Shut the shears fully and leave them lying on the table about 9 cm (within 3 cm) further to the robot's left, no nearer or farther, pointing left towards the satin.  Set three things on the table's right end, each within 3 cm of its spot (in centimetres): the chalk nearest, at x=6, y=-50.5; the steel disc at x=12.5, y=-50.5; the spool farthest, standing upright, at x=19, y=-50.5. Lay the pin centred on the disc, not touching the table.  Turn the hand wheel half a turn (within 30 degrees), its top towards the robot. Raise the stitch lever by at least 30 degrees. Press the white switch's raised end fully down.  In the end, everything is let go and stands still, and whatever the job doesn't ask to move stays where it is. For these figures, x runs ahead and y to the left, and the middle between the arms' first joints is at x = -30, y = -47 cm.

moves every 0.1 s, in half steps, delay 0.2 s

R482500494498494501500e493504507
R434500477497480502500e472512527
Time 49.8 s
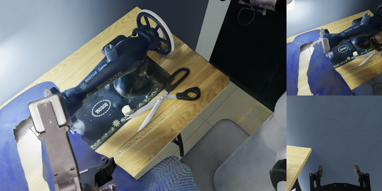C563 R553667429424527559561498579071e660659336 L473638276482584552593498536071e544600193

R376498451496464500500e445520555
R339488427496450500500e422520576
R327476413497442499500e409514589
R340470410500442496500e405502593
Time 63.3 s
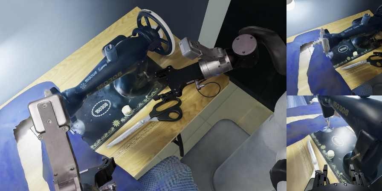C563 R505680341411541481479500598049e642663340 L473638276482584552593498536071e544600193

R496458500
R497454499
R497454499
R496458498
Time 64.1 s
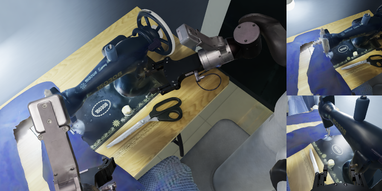C563 R504669341411541481479500598049e639663346 L473638276482584552593498536071e544600193

R508498490
R507496493
R511496491e510498513
R513498490e513498513
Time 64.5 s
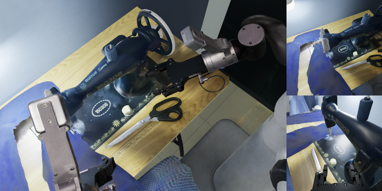C563 R506668339411541481479500598049e642663347 L473638276482584552593498536071e544600193

R513498490
R505496492
R501496495
hold
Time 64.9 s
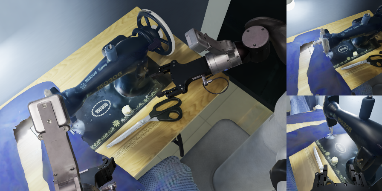C563 R508669337411541481479500598049e644663348 L473638276482584552593498536071e544600193

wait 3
R500454500
R498414501
R477398512499498503500
R462412523
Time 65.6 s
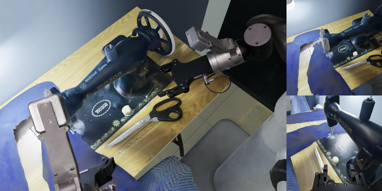C563 R508662337411542481479500598049e640663349 L473638276482584552593498536071e544600193

R446436535503498501500
R440460539e421484555
R442474540502498499500e433478555
R441478541503498498500
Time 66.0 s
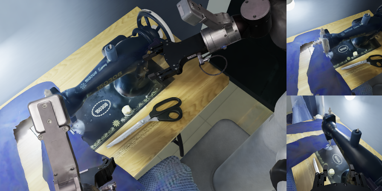C563 R499649342412542478477501597049e626662355 L473638276482584552593498536071e544600193

R441480534501498497500
R452482525
R460492508
R464498499e471482522
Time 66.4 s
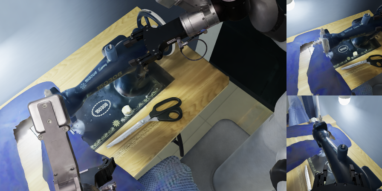C563 R490646348413543478476500597049e616658362 L473638276482584552593498536071e544600193

R468502494e475482525
R482502502
R487502498
R484500496
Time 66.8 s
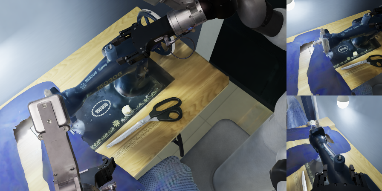C563 R483645348413543478476500597049e610655365 L473638276482584552593498536071e544600193

R482502494e487488517
R484502496e487486522
R485504502
R486502499
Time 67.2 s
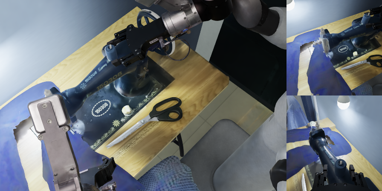C563 R480646347413543478476501597049e608654367 L473638276482584552593498536071e544600193

R489500497
R493500497502498499466e495490515
R497500499502498499466e498492515
R499500505502500499477
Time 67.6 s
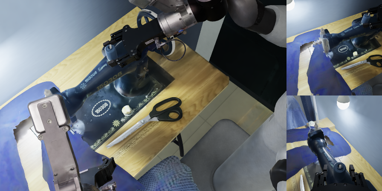C563 R478646346413544477475501597039e607652368 L473638276482584552593498536071e544600193

R499500503500500500494
R500500500500500500494
R500500500500500500494
R500500500500500500504
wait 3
R500470500
R500438500
R499412498
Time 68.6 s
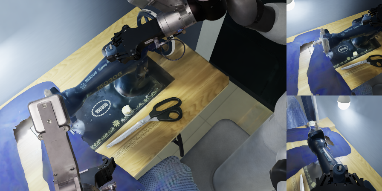C563 R478645347414545478475500597022e605651370 L473638276482584552593498536071e544600193

R499408498e464466522
R510428517e483470538
R525444537
R536476555
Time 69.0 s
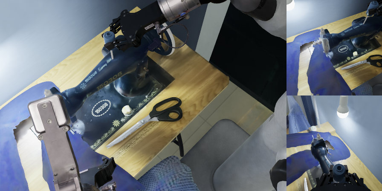C563 R479631347413544477475501597022e601647372 L473638276482584552593498536071e544600193

R543490558
R545502562e557490559
R531502542e542486549
R529502548
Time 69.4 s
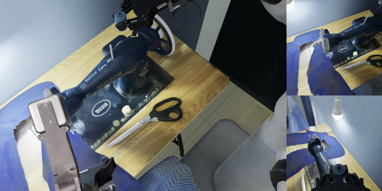C563 R487627358413544476474501597022e607645381 L473638276482584552593498536071e544600193

R539502549
R545502562
R529502541
R529502541e548480536
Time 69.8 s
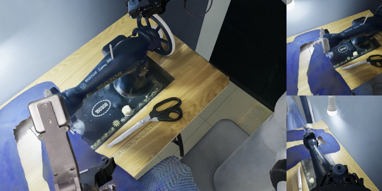C563 R494628368413544477475500597022e617642390 L473638276482584552593498536071e544600193

R540502546e561472542
R546506568
R531502542
R528512539500504500500
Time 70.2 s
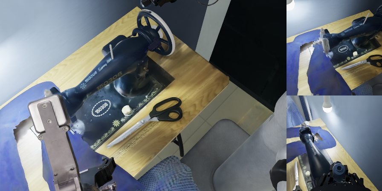C563 R501629378413544477475500597022e627639396 L473638276482584552593498536071e544600193

R536520544
R539524549500504500500e563482515
R532538544501510502500e559492504
R528554539503512501500
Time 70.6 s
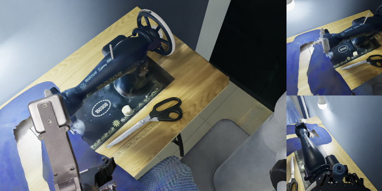C563 R507631386412543479477501597022e637637398 L473638276482584552593498536071e544600193

R525554525499508498500
R518556517498512501500
R511566514499516503500
R514578508498514501500
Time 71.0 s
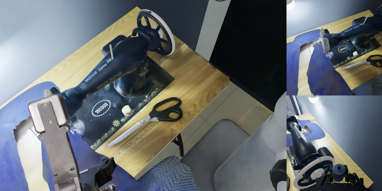C563 R511641393410542487486499599022e646638397 L473638276482584552593498536071e544600193

R508548502500508500500
R508550502499510498500
R505560509499514503500
R509578504498514501500
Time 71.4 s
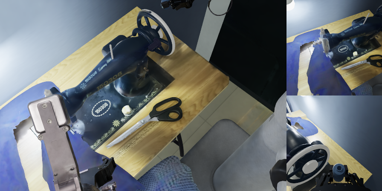C563 R513652396409541496495499600022e651642392 L473638276482584552593498536071e544600193

R507558500497510499500
R504554500497508499500e507522473
R502562503499510503500
R505562501498508501500
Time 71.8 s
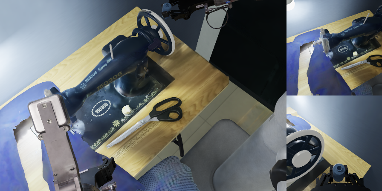C563 R514664397408539503503499600022e654645387 L473638276482584552593498536071e544600193

R505560497
R502560499
R501564497
R500554496
